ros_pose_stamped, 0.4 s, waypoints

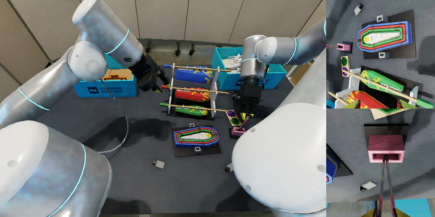R 532 -375 140, -75 14 -64, -17 -99 -2, 20. L 607 15 278, 0 -57 -82, 0 82 -57, 40. Camera 141 35 736, 61 -2 -79, -3 -100 0
right_pose: {position: {x: 0.5316, y: -0.3753, z: 0.1400}, orientation: {x: -0.904, y: 0.072, z: 0.420, w: 0.047}}
right_gripper: {position: 0.0196}
left_pose: {position: {x: 0.6070, y: 0.0147, z: 0.2779}, orientation: {x: 0.002, y: 0.954, z: -0.301, w: 0.000}}
left_gripper: {position: 0.0402}

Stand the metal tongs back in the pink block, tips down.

right_pose: {position: {x: 0.5315, y: -0.3753, z: 0.1336}, orientation: {x: -0.904, y: 0.072, z: 0.420, w: 0.046}}
right_gripper: {position: 0.0083}
left_pose: {position: {x: 0.6070, y: 0.0148, z: 0.2780}, orientation: {x: 0.002, y: 0.954, z: -0.300, w: 0.000}}
left_gripper: {position: 0.0405}
